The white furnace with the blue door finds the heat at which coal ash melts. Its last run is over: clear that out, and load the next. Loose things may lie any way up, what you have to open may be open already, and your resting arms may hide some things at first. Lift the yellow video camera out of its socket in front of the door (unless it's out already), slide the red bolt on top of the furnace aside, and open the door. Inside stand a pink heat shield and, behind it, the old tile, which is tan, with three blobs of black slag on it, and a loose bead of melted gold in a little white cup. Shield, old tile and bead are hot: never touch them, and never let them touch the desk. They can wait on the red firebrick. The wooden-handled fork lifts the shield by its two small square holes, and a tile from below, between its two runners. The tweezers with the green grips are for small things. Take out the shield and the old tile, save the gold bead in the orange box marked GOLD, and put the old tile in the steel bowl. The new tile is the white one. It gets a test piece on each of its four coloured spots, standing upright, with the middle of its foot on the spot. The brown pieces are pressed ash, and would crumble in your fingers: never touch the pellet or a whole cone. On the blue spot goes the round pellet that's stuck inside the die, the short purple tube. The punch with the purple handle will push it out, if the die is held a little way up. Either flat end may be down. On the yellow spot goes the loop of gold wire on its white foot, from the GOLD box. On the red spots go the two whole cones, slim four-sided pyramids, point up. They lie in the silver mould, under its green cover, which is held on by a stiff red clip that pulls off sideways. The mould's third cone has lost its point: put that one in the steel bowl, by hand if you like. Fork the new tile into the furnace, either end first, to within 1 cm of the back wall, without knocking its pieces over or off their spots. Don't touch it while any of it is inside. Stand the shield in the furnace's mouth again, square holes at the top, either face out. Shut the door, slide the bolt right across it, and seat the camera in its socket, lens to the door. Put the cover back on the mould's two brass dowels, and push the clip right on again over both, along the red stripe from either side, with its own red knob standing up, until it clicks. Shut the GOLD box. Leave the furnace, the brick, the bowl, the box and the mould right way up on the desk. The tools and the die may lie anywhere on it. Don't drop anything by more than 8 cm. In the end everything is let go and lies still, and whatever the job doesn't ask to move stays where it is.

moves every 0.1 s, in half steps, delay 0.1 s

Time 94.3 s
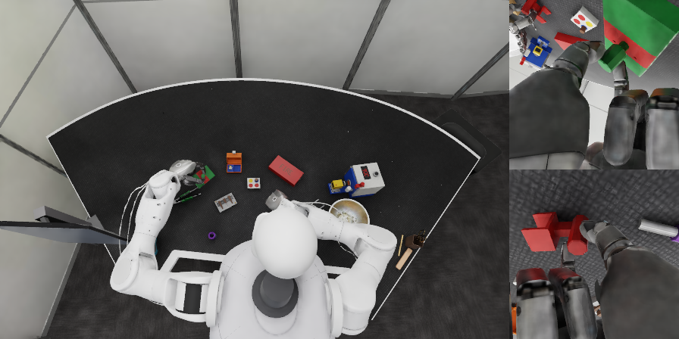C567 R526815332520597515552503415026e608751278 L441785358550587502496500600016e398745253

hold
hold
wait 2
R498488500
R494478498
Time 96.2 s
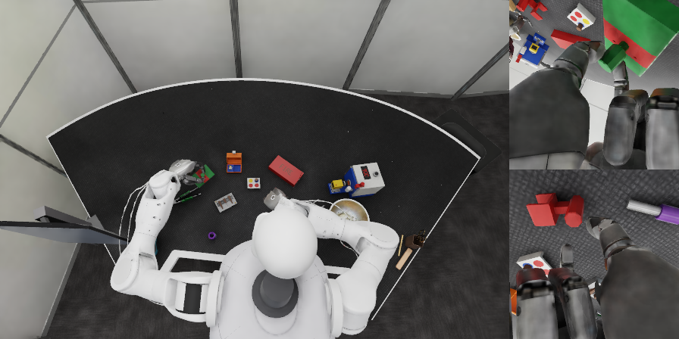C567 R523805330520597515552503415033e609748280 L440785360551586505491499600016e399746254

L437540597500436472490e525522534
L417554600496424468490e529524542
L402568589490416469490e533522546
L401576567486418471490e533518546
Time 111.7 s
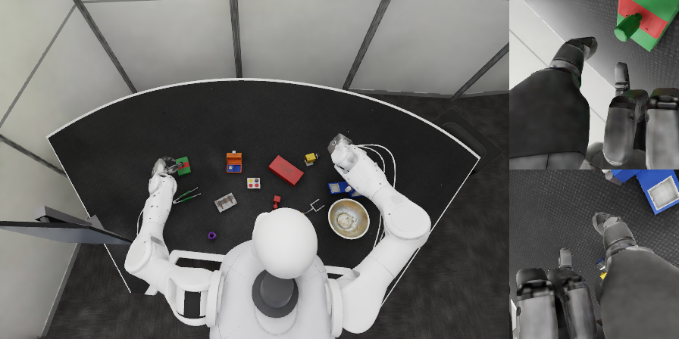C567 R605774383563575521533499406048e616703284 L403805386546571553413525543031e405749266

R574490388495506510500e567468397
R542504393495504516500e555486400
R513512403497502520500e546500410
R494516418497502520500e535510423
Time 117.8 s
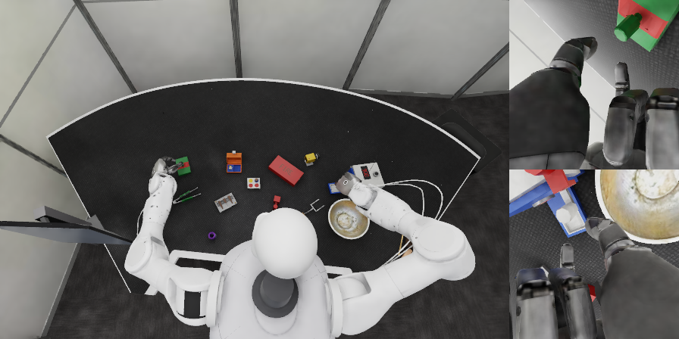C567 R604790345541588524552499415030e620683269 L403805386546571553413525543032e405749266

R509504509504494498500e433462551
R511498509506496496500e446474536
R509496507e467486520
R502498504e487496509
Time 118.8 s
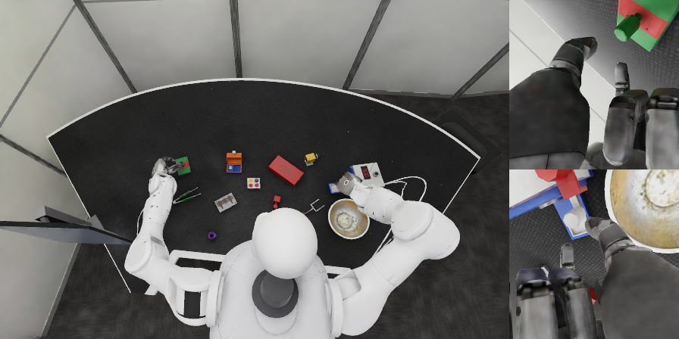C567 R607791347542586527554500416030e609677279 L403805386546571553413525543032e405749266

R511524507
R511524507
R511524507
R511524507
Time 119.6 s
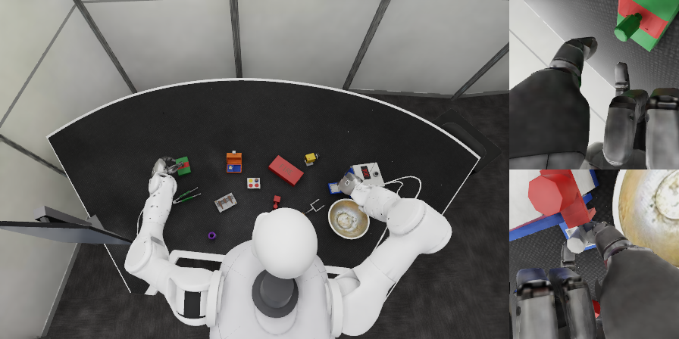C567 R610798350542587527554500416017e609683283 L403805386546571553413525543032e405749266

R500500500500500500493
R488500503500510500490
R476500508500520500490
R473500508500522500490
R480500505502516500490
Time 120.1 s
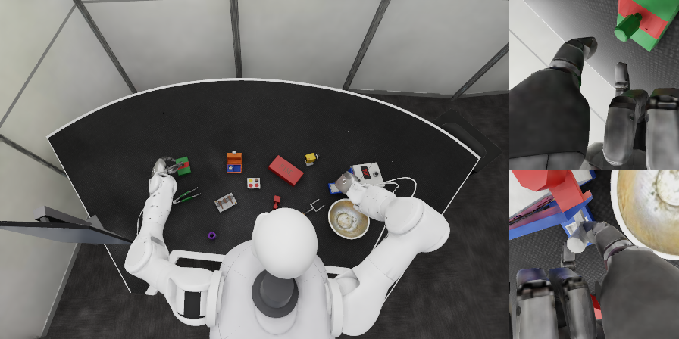C567 R607798350544587523546500411017e608683284 L403805386546571553413525543032e405749266

R481500509500516500490
R477500512500520500490
R475500512500522500490
R481500511500518500490
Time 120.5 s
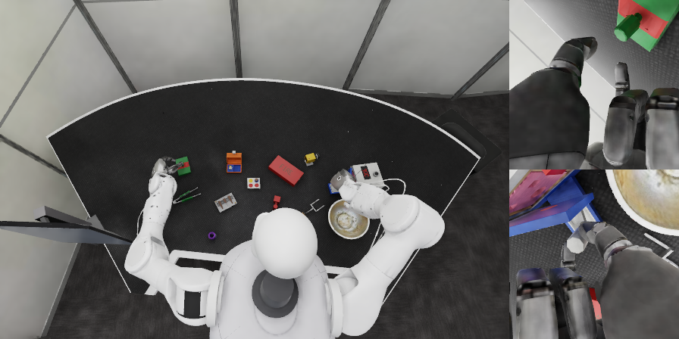C567 R602798352547587517532501405017e605683286 L403805386546571553413525543032e405749266

R481500513500516500490
R479500516500520500490
R477500518500522500490
R483500513500516500490
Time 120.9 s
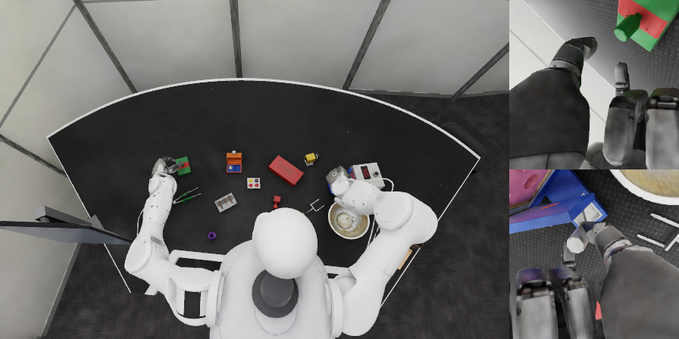C567 R598798355549587510518501402017e603685289 L403805386546571553413525543032e405749266

R485500515500516500490
R481500521500520500490
R481500521500522500490
R487500515500516500490
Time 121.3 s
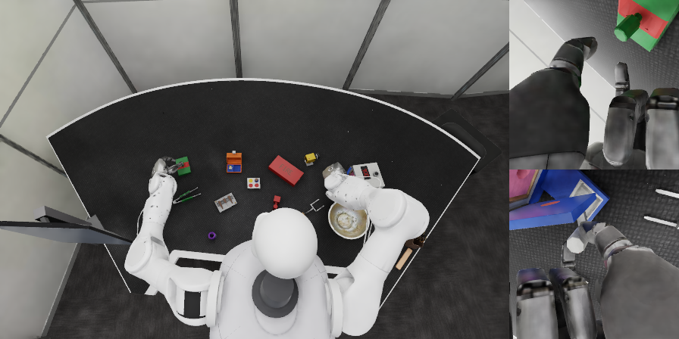C567 R595798359550587502504501400017e599687292 L403805386546571553413525543032e405749266

R487500517500516500490e467502518
R486500523500520500490e457504521
R486500527500520500490
R489500519500516500490
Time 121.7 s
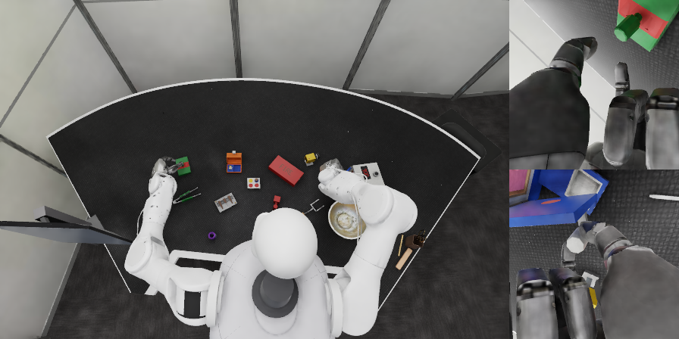C567 R592798363550587495489501401017e593689296 L403805386546571553413525543032e405749266

R491500519500518500490
R492500525500520500490e459510519
R490500527500522500490e451512520
R492498523500516500490
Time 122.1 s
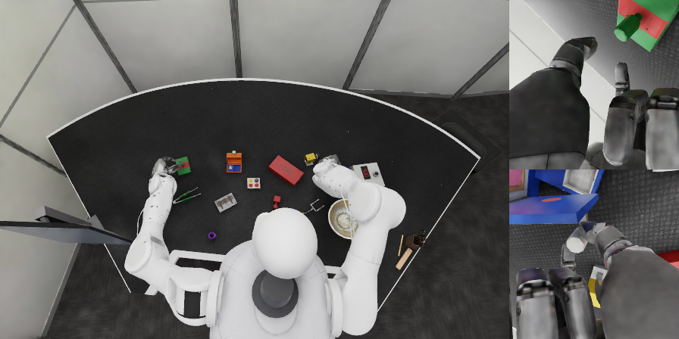C567 R590798368548587488475501403017e587692299 L403805386546571553413525543032e405749266

R496500522500516500490
R496500526500520500490
R496500528500522500490e459522515
R497500520500516500490e459514511
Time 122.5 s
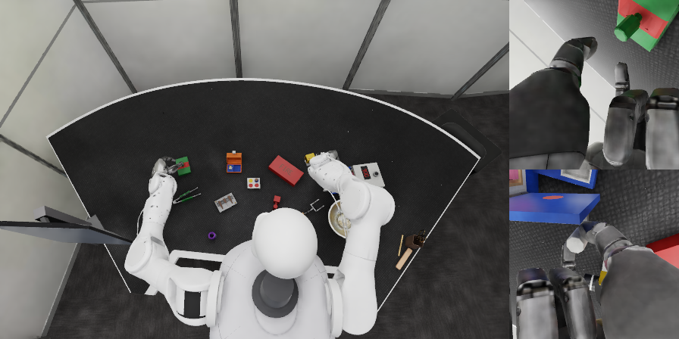C567 R590798373546587481461501408017e582696302 L403805386546571553413525543032e405749266

R499500520500516498490
R502500526500520500490
R502500528500522500490
R501500520500516500490
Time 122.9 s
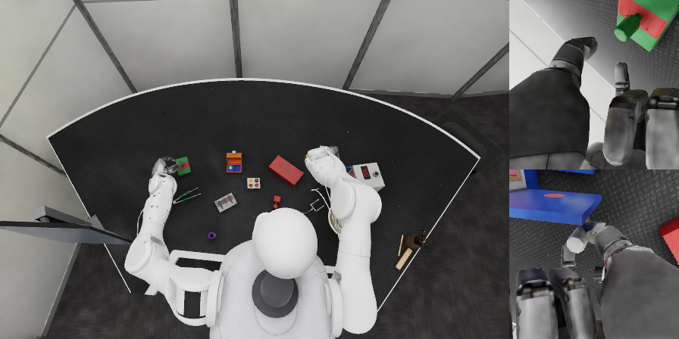C567 R590798379543586474448501415017e576702304 L403805386546571553413525543032e405749266

R503500520500516500490
R506500524500520500490e472548506
R508500526500520500490e470558504
R505500520500516500490
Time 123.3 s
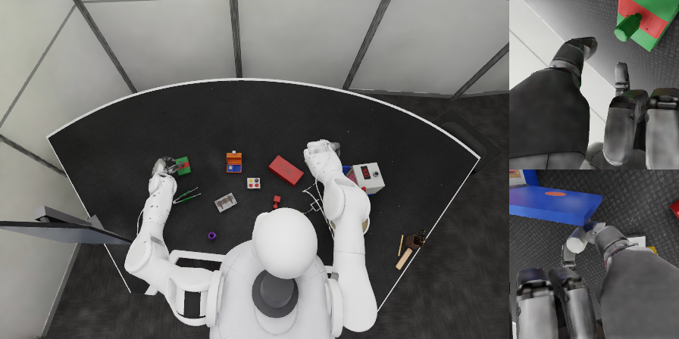C567 R591798383539586468436500423017e572711305 L403805386546571553413525543032e405749266

R501500508500508500490
hold
R498500502500500500520
R498500502500500500520
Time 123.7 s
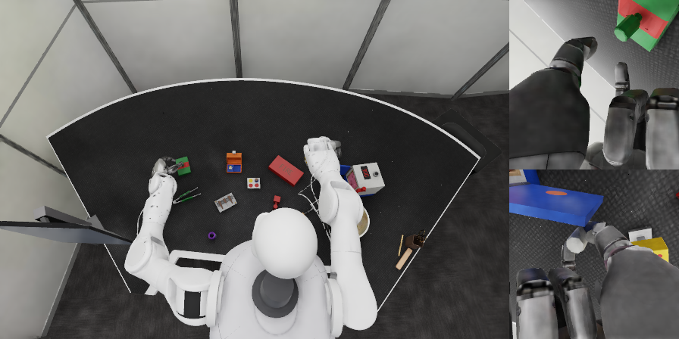C567 R592798385538586466432501426018e570718305 L403805386546571553413525543032e405749266

R498498500500500500513
hold
hold
hold
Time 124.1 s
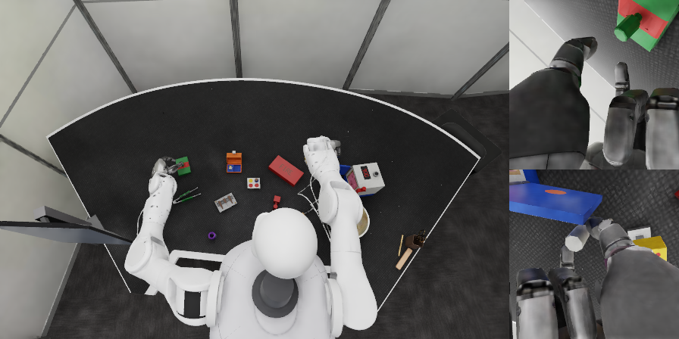C567 R591798385538586466433501426032e570718305 L403805386546571553413525543032e405749266

hold
R496490504
R493480509
R489476509
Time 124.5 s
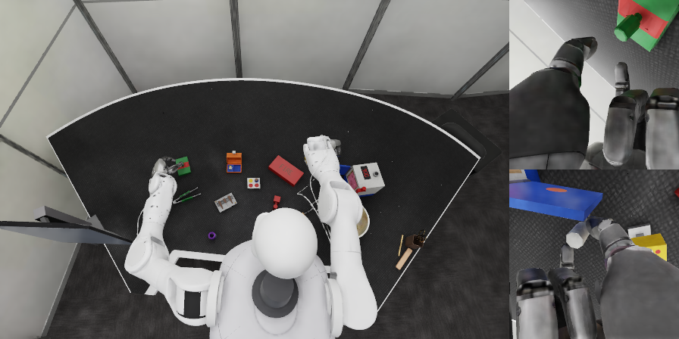C567 R591796386538586466432501426032e569718305 L403805386546571553413525543032e405749266

R489476509
R489476509
R489476509
R489476509
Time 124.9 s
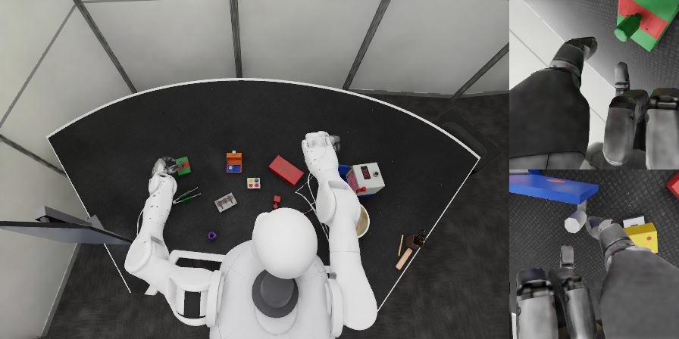C567 R589791388538586466432501426032e568718305 L403805386546571553413525543032e405749266

R490482507
R496492502
R500500500
hold
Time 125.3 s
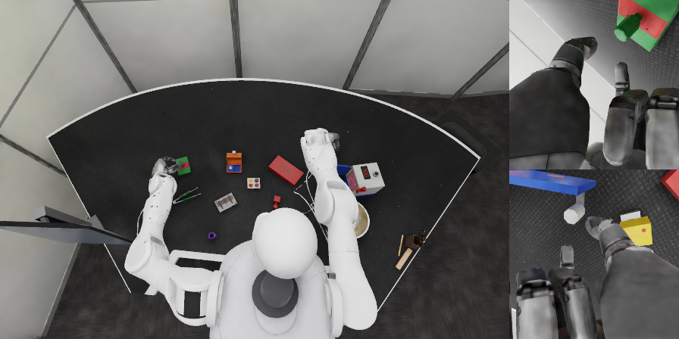C567 R588788389538586466432501426032e566718305 L403805386546571553413525543032e405749266

hold
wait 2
L502500500e500500500
L510498503502502500500e500498502
L523496508502506502500e500496506
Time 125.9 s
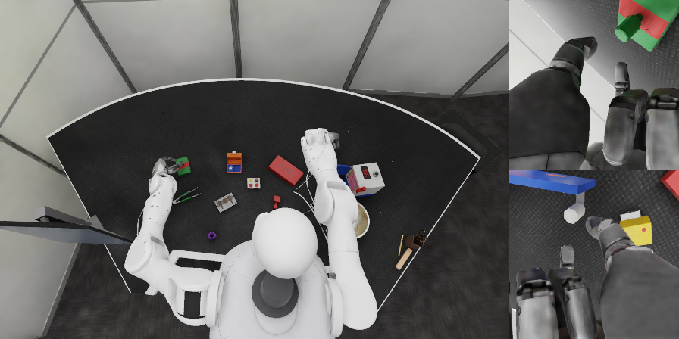C567 R588788389538586466432501426032e566719305 L404805386547571553413525543032e405749266

L535492514502510502500e501494510
L545488515504512504500e501492514
L553486516504512504500e501490514
L559486518504514504500e501488518
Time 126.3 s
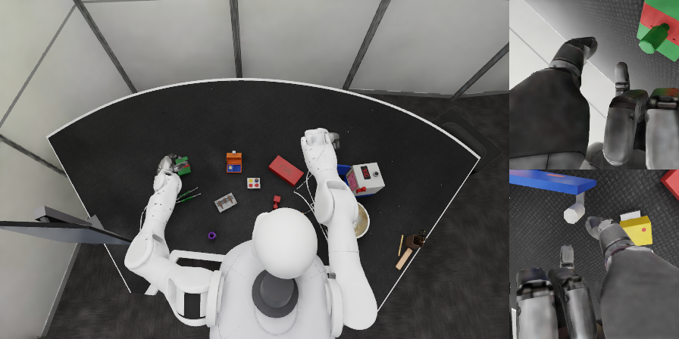C567 R588788389538586466432501426032e566719305 L412804388549571551416522550032e405748268

L565486517504518506500e502484522
L571486513505520508500e502482522
L573486511507520508500e500480522
L573490507505520508500e502478524
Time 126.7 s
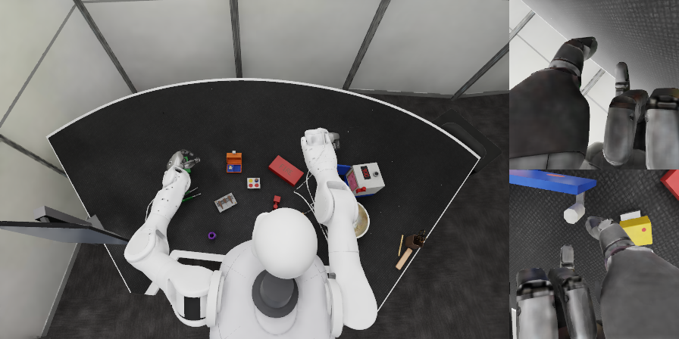C567 R588788389538586466432501426032e566719305 L427801391552572546423517561032e406744273

L572492503505522508500e500474524
L570494497505522510500e500472524
L564496491503522512500e500470522
L557500486503522512500e499468520
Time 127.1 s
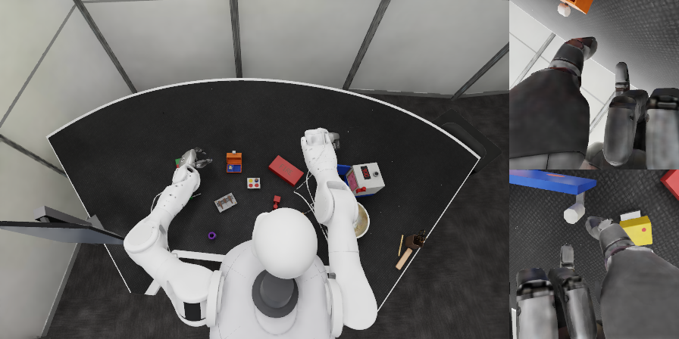C567 R588788389538586466432501426032e566719305 L442800391554574539433510574032e406739278

L547504481503520510500e497466518
L538510475501520512500e497464518
L528512472501518514500e497462516
L516512471501516512500e497462514
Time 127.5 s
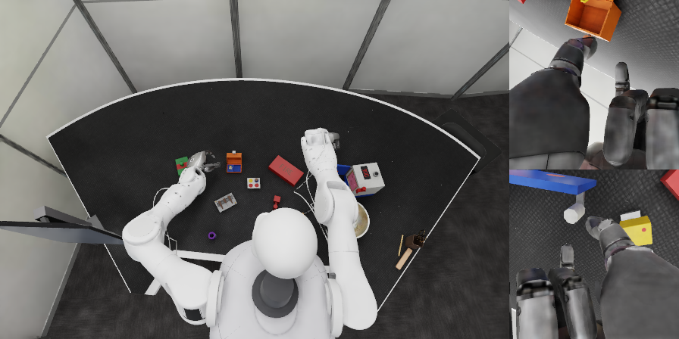C567 R588788389538586466432501426032e566719305 L452802386553579531445504583032e405732282

L504516468499514512500e495462510
L493518464497512514500e495462508
L481520459497512514500e494460506
L471518460497510514500e494458504
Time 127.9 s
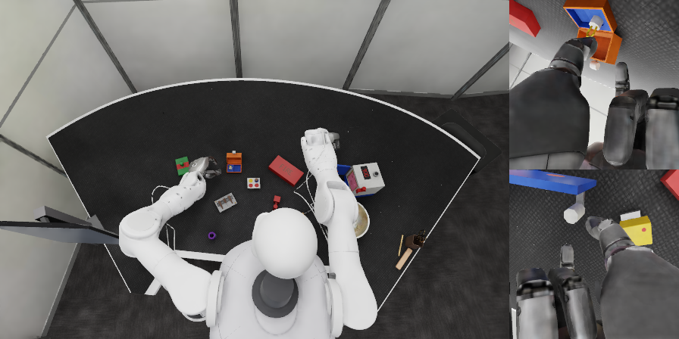C567 R588788389538586466432501426032e566719305 L452807378548585524454500589032e405723284

L461518459495506514500e494460500
L455516457495506512500e494462498
L449516458497504512500e494462496
L445512458497502512500e494464494
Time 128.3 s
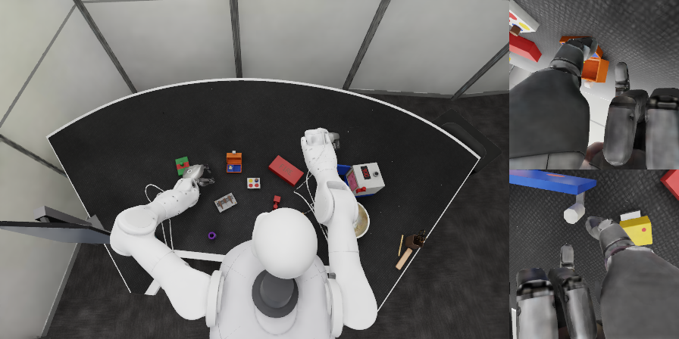C567 R588788389538586466432501426032e566719305 L443811368540590519459499591032e403715284

L441510456495500510500e493466492
L439508458495498510500e493468490
L439506458495498510500e493470490
L441504458497496508500e493472490
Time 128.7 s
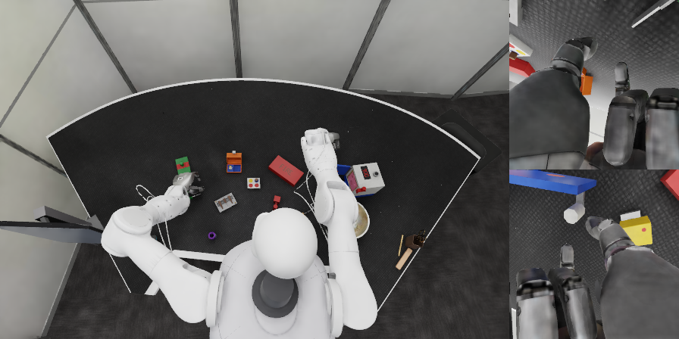C567 R588788389538586466432501426032e566719305 L430814359532594515459499591032e402708283

L445504460497496508500e495474490
L449502462496496506500e495478490
L456500467496496506500e495480488
L462500471496496504500e495484490
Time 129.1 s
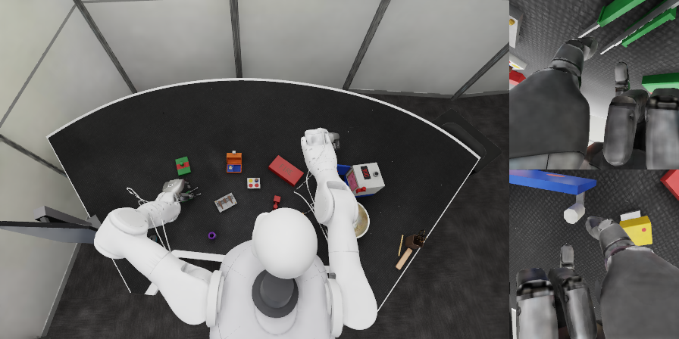C567 R588788389538586466432501426032e566719305 L417815349525596513456500590032e401702280

L466498474498496504500e495486492
L472498480e497488492
L481500485498498502500e498492496
L491500491e498496496
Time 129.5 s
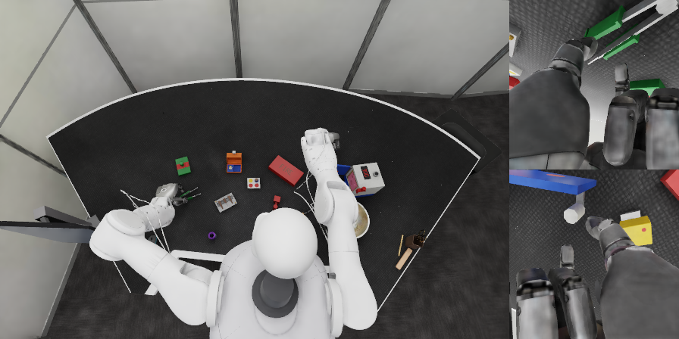C567 R588788389538586466432501426032e566719305 L412815345523597512454500589032e400700279

L498500496e500498498
hold
hold
hold
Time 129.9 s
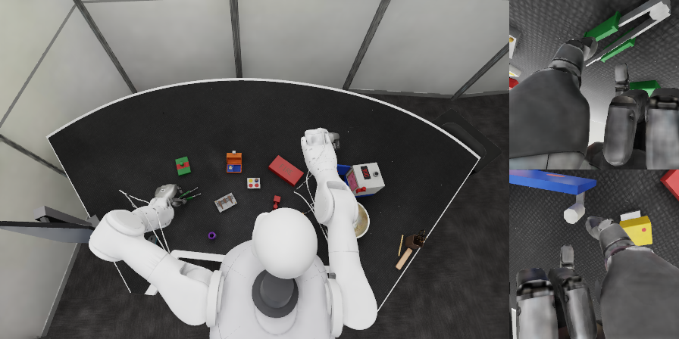C567 R588788389538586466432501426032e566719305 L411815344522597512454500589032e400700279

hold
L500512500500500500515
L502522502500500500515
L502514500500500500508
L502514500
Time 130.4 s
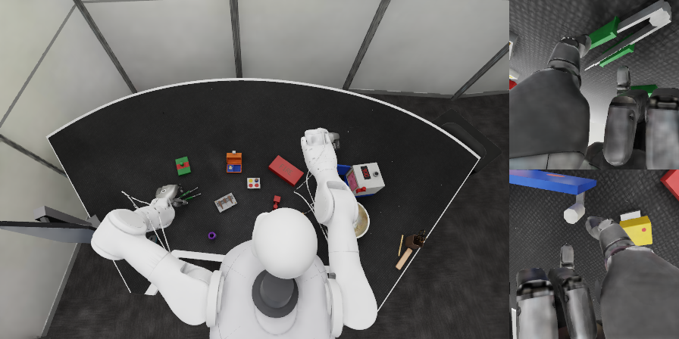C567 R588788389538586466432501426032e566719305 L411817344522597512454500589045e400702280

L502520502
L502512500
L502512500
L502516502
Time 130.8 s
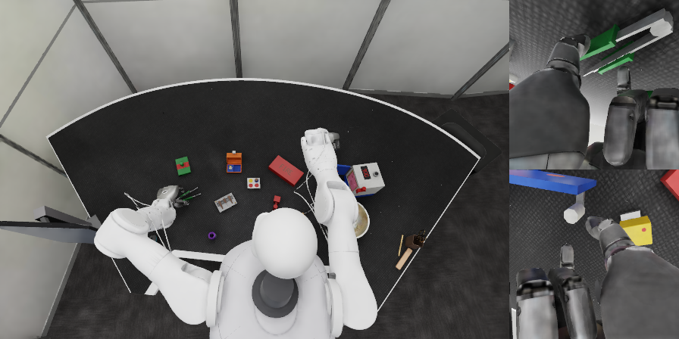C567 R588788389538586466432501426032e566719305 L412820344522597512454500589046e401704281

L502514500e496516496
L500508500e493512492
L498508498
L500504498500500500480
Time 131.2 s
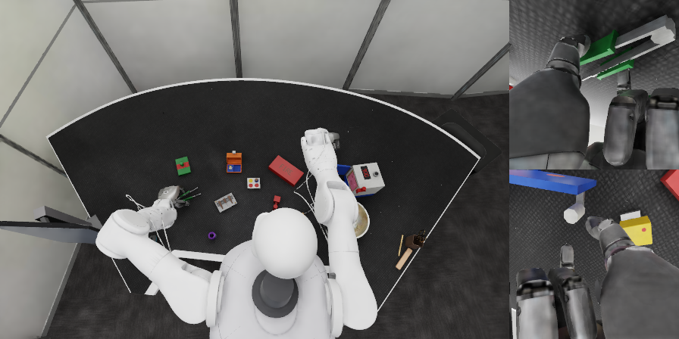C567 R588788389538586466432501426032e566719305 L412822345522597512454500589046e401706281

L500500500500500500480
L500500500500500500492
hold
hold
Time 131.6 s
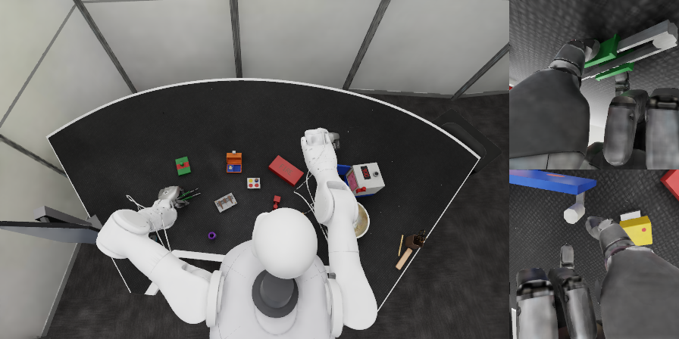C567 R588788389538586466432501426032e566719305 L412823345522597512454500589028e401706281

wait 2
L500488500
L500476500
L500472502
L500472502
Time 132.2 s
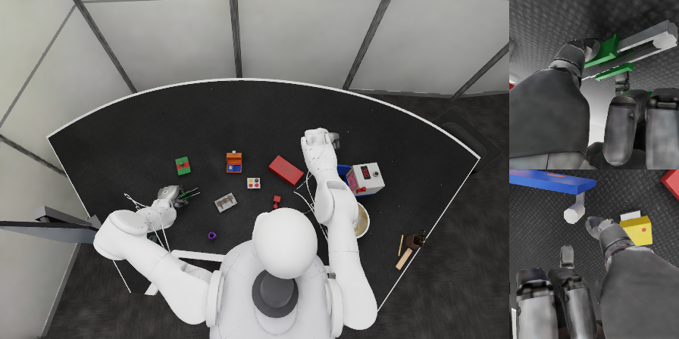C567 R588788389538586466432501426032e566719305 L412820344523597512454500589028e400704280

L500474502
L498486500
hold
hold
